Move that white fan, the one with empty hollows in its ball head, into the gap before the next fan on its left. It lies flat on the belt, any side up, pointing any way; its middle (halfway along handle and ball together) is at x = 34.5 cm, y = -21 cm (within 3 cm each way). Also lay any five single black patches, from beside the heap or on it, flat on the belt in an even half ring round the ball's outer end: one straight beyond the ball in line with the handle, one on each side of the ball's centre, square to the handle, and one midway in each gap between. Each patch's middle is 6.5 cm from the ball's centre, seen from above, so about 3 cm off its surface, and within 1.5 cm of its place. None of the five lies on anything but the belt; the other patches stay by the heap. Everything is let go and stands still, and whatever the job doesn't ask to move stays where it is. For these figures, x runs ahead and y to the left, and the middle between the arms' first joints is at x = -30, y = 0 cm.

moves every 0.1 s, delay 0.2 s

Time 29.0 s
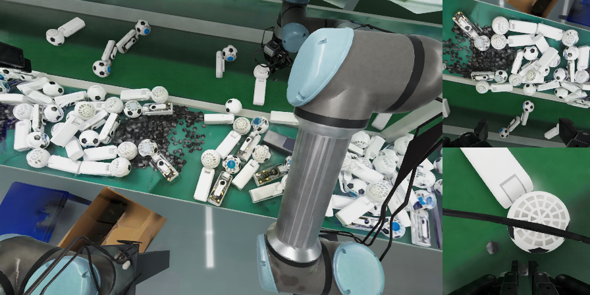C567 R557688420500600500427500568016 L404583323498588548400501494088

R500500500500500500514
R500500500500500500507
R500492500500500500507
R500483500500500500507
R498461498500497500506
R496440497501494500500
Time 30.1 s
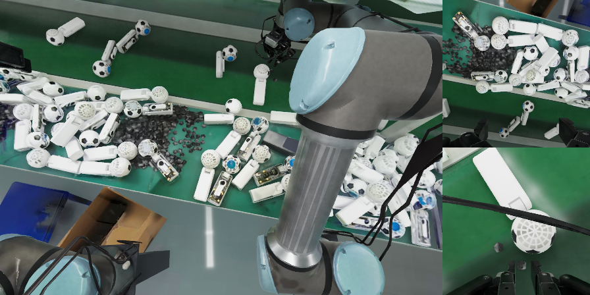C567 R552672414500600500421500561023 L404583323498588548400501494088

R421489422500479500500
R420493420500479500500
R419495419501479500500
R419495418501480500500
R419496418501480500500
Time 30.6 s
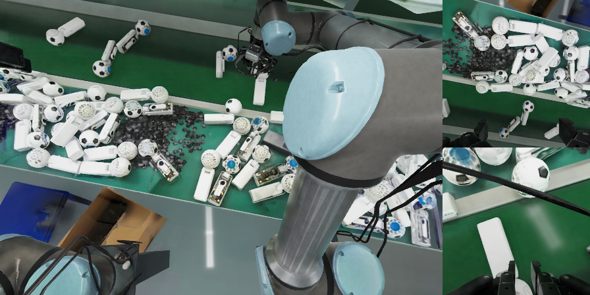C567 R531669394500600500410500544023 L404583323498588548400501494088

R419496418501480500500
R419496418500479500500
R421501421500479500500
R424505423500479500500
R439520438500484500500
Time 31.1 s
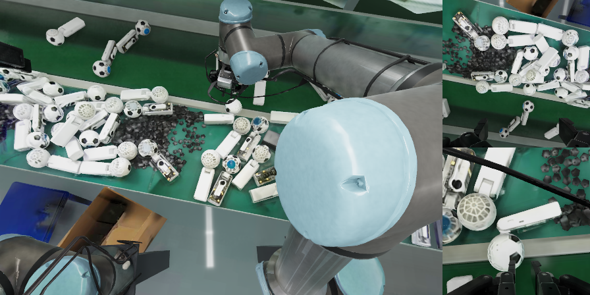C567 R504668368500600500402500522023 L404583323498588548400501494088

R453533452500488500500
R469537469501493500500
R482537481500496500500
R490527490
R495517495
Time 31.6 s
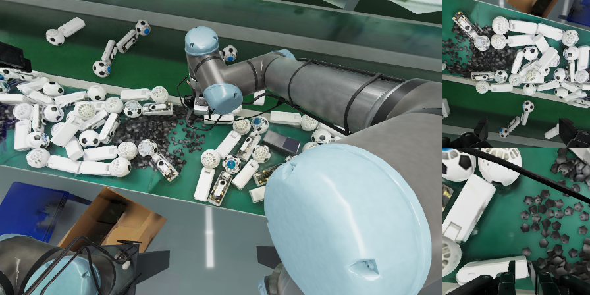C567 R489674353500600500400500508023 L404583323498588548400501494088

R497509497
R499505499
R499502499
hold
hold
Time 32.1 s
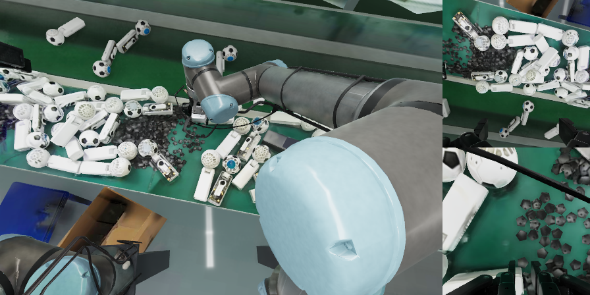C567 R488680351500600500400500507023 L404583323498588548400501494088

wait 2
R499508500
R498517500500498500500
R498523500
R498527500
R499524500
R499519500
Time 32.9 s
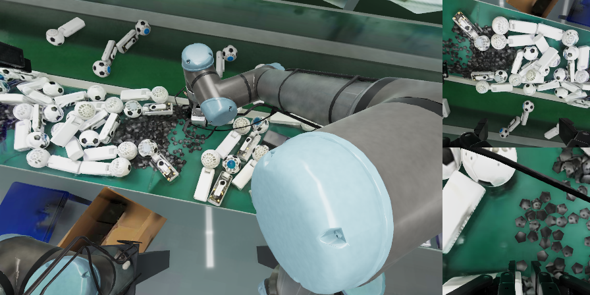C567 R487683351500600500400500506023 L404583323498588548400501494088

R500514500
R500509500
R500506500
R500503500
hold
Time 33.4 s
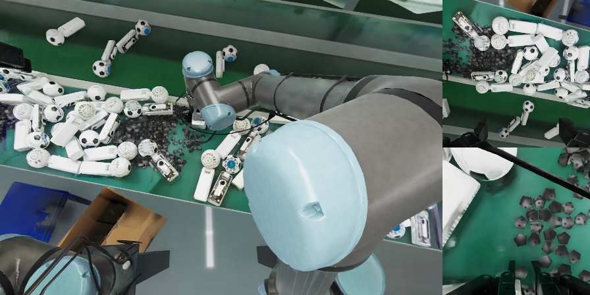C567 R487688351500600500400500506023 L404583323498588548400501494088

hold
hold
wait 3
R500500500500500500477
R500500500500500500477
R500500500500500500477
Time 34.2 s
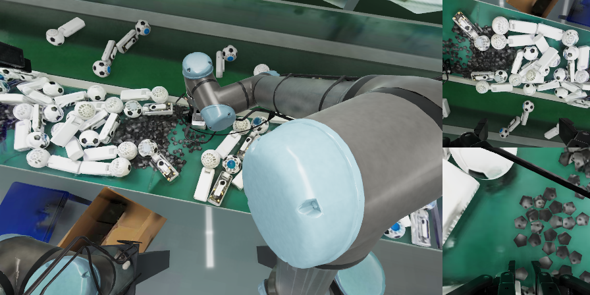C567 R487689351500600500400500505023 L404583323498588548400501494088

hold
R500500500500500500484
R500500500500500500484
R500488500500500500484
R500476500
R503453503500501500490
R504432507
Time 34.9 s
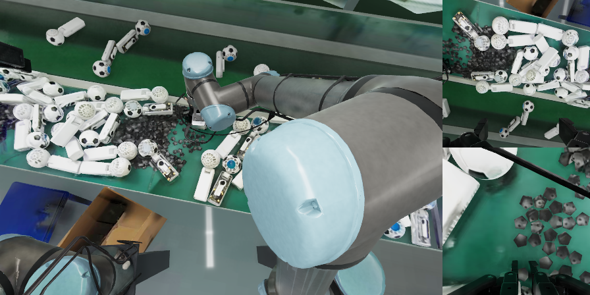C567 R487688350500600499400500505016 L404583323498588548400501494088

R520434526501502500490
R535440544
R549458562501503500490
R559474574501503500490
R565486581500503500490
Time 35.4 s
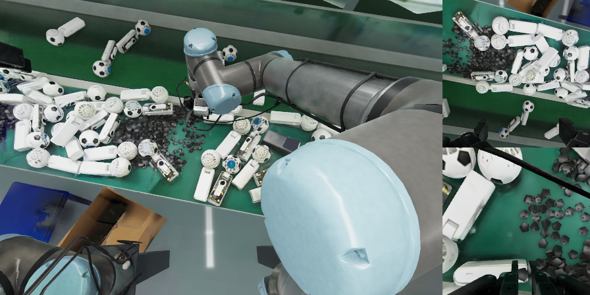C567 R491673356500600500400500507016 L404583323498588548400501494088

R568494584
R570498586500503500490
R571500587
R571501588
R572501588500503500490
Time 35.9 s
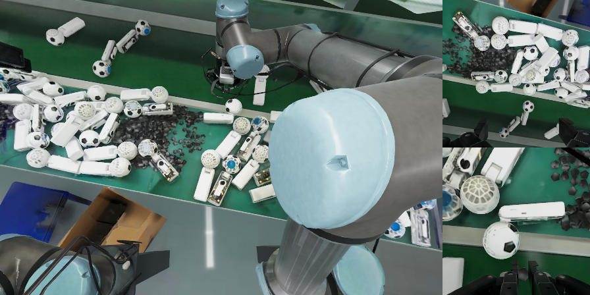C567 R509668379500600500400500509016 L404583323498588548400501494088

R571501588
R571501588
R570507585500503500490
R568513583
R554530565
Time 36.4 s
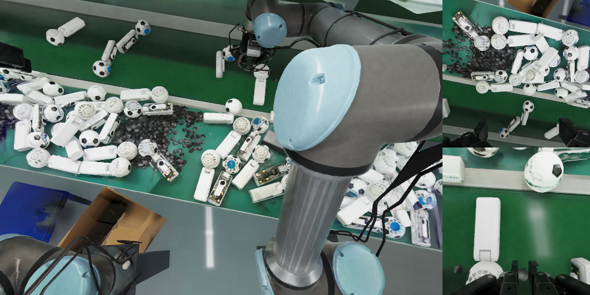C567 R530669406500600500401500512016 L404583323498588548400501494088

R541545549
R526549530
R515549518
R508541509
R504534505
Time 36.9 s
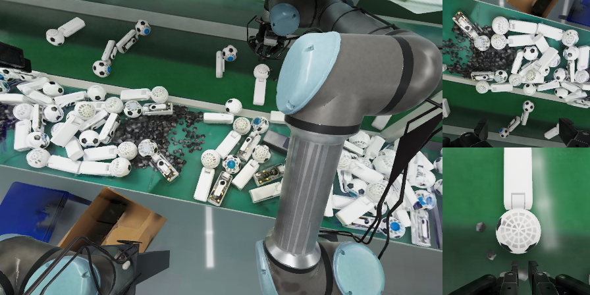C567 R546679424500600500401500514016 L404583323498588548400501494088

R502524502
R501515500
R501509500
R501504500
R501502500
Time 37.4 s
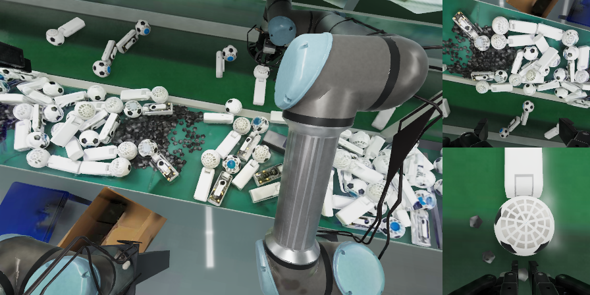C567 R546687425500600500401500514016 L404583323498588548400501494088

hold
hold
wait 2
R500500500500501500514
R500500500500500500507
R500492500500500500507
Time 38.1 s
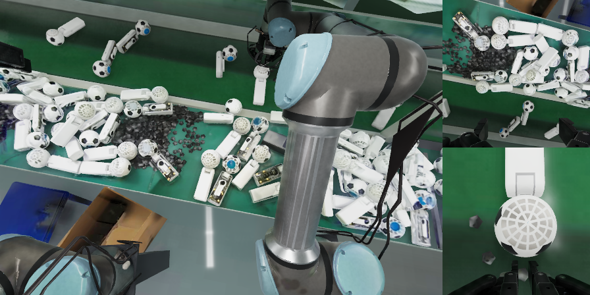C567 R547688425500600500401500514016 L404583323498588548400501494088

R500484500500500500507
R498463498500501500506
R497443498
R480438482501502500500
R464439465501503500500
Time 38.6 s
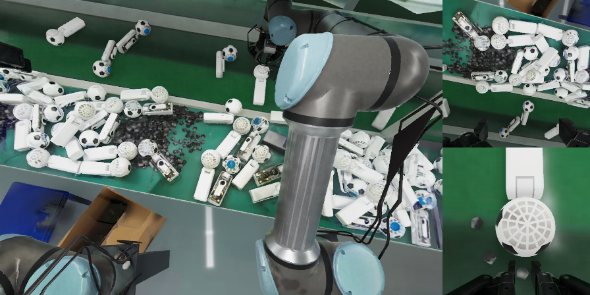C567 R547685425500600500401500514023 L404583323498588548400501494088

R447454448501503500500
R435470435500503500500
R428482428500504500500
R424489424500504500500
R422493422500504500500
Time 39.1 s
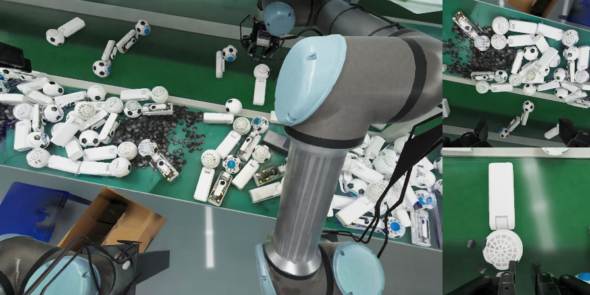C567 R536670414500600500401500517023 L404583323498588548400501494088

R421494421500503500500
R421495420501503500500
R421496420501503500500
R421496420501503500500
R421496420501504500500
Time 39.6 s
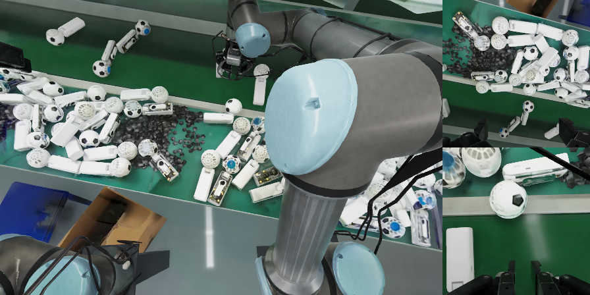C567 R512668391500600500402500521023 L404583323498588548400501494088

R422496420500504500500
R422496420500504500500
R422496420500503500500
R421496420500503500500
R424502424500503500500
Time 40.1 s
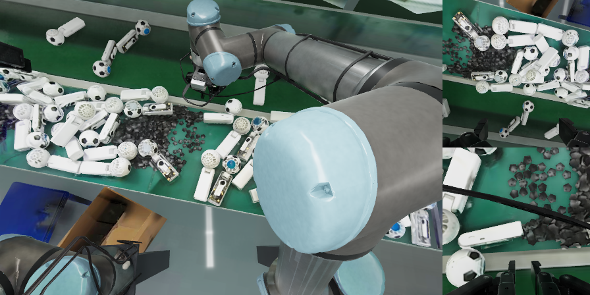C567 R486668365500600500403500525023 L404583323498588548400501494088

R427507427501503500500
R442521442
R456534455
R472538471
R484537483
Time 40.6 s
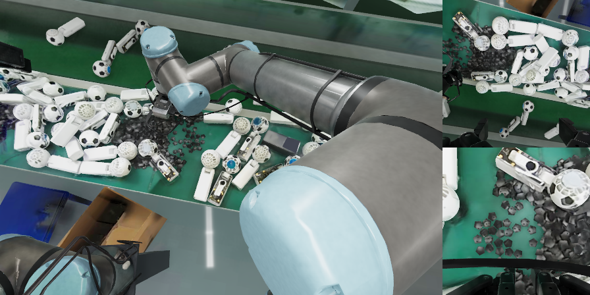C567 R465670345500600500404500528023 L404583323498588548400501494088

R492527491
R496517495
R498509497
R499504498
hold
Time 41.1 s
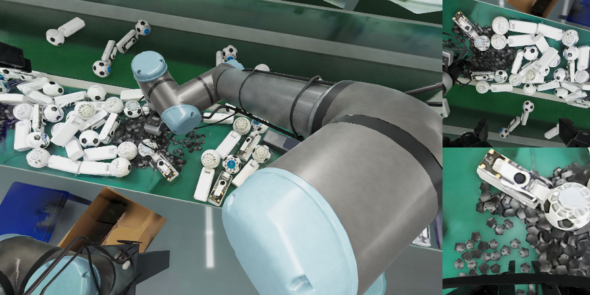C567 R461679340500600501404500528023 L404583323498588548400501494088

hold
hold
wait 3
R500498501
R500498501
R499498502
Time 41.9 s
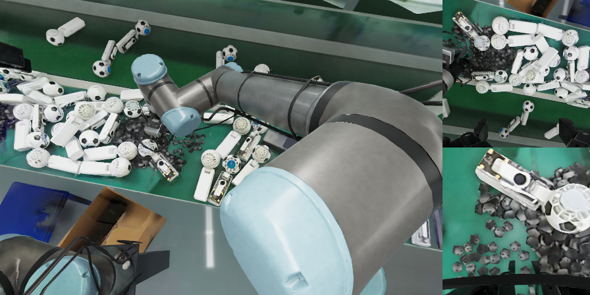C567 R461680340501600500404501528023 L404583323498588548400501494088

R500499501
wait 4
R499510500
R498518500
R498525500
R498530500
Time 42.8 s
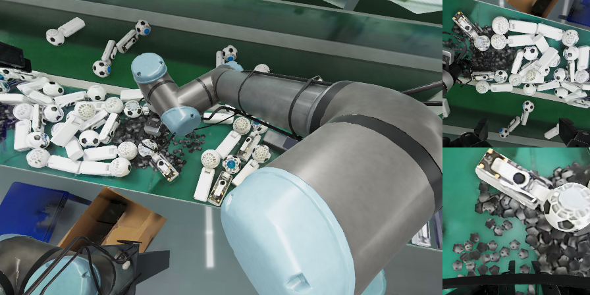C567 R461680341500600501404500528023 L404583323498588548400501494088

R498526499
R499522499
R499516499
R500511498
R500507498
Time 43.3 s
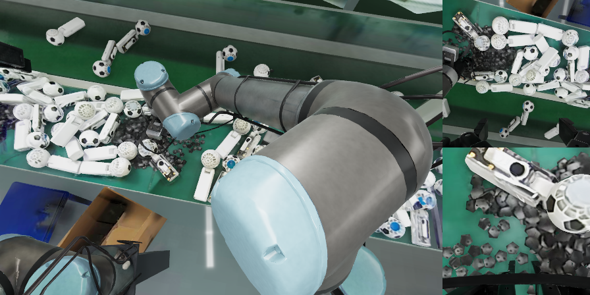C567 R460687341500600501404500528023 L404583323498588548400501494088

R500505498
R500504498
R500503498
R500503499
hold
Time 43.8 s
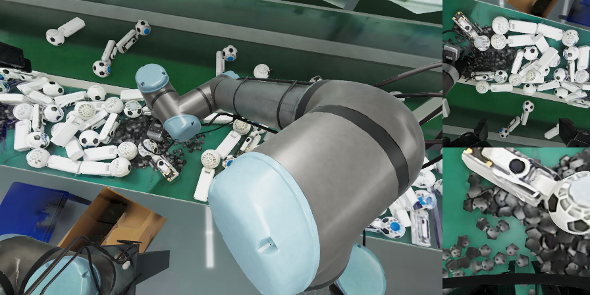C567 R460689341500600501404500528023 L404583323498588548400501494088

hold
hold
hold
hold
hold
